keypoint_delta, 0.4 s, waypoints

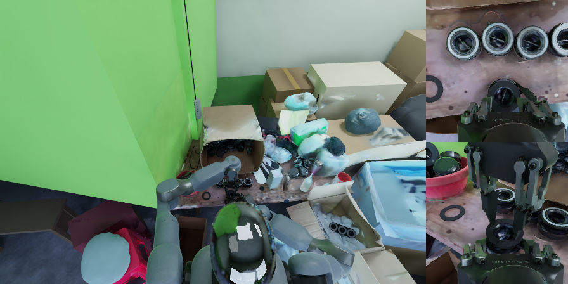R 73 1191 641, -47 57 67, 82 1 57, 60. L 72 1154 640, 1 100 -1, 100 -1 -8, 43. Camera 1214, -2 73 69, 100 3 0

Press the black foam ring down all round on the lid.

R500501500511500507489499492 L499491501494501501503500501
